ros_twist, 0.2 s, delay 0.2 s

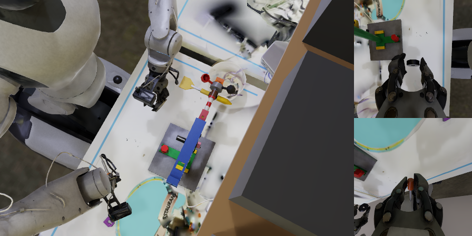R 257 -258 81, -2 15 -99, -65 -75 -10, 15. L 266 37 135, 9 -63 -77, -99 2 -13, 35. Camera 508 -254 1199, -13 26 -96, 90 44 0

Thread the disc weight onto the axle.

right_twist: {linear: {x: 0.003, y: 0.113, z: 0.056}, angular: {x: 0.39, y: 0.30, z: -0.52}}
right_gripper: {position: 0.000}
left_twist: {linear: {x: -0.028, y: -0.055, z: 0.122}, angular: {x: 0.64, y: -0.23, z: -0.14}}
left_gripper: {position: 0.000}
